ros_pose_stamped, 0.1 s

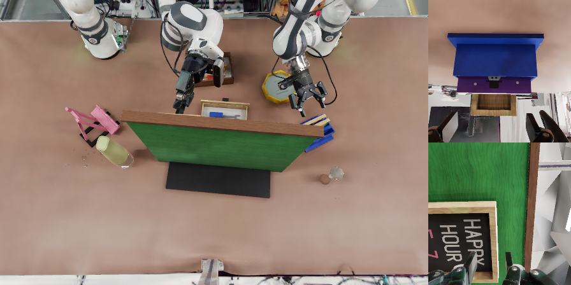R 521 -87 368, 95 -31 -2, 2 0 100, 38. L 415 417 119, 82 39 -41, -43 90 -1, 85. Camera 870 30 1042, -34 -1 -94, 0 100 -2
right_pose: {position: {x: 0.5207, y: -0.0868, z: 0.3682}, orientation: {x: 0.576, y: 0.423, z: 0.410, w: 0.567}}
right_gripper: {position: 0.0382}
left_pose: {position: {x: 0.4146, y: 0.4166, z: 0.1188}, orientation: {x: -0.186, y: 0.820, z: 0.117, w: 0.529}}
left_gripper: {position: 0.0849}

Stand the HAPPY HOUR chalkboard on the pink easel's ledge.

right_pose: {position: {x: 0.5347, y: -0.0809, z: 0.3710}, orientation: {x: 0.569, y: 0.422, z: 0.419, w: 0.568}}
left_pose: {position: {x: 0.4148, y: 0.4167, z: 0.1191}, orientation: {x: -0.186, y: 0.820, z: 0.117, w: 0.529}}
left_gripper: {position: 0.0854}
